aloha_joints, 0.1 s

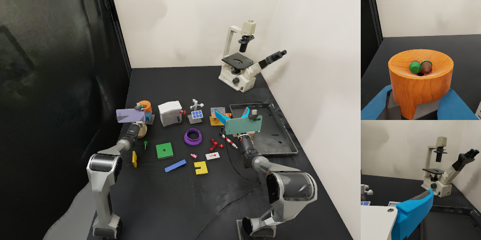R joints 1 91 -34 -5 -56 137, 528 -264 215, 100 9 -3, 9 -100 4, 151. L joints -4 119 -67 2 -32 132, 635 231 107, 98 -8 -18, -8 -100 0, 79. Camera -112 -6 858, 66 1 -75, 1 -100 -1
[-0.067, 2.078, -1.172, 0.030, -0.564, 2.298, 0.52, 0.014, 1.585, -0.588, -0.079, -0.971, 2.393, 1.00]

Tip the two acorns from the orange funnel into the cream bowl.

[-0.061, 2.041, -1.182, 0.036, -0.563, 2.292, 0.45, 0.014, 1.585, -0.588, -0.079, -0.971, 2.393, 1.00]
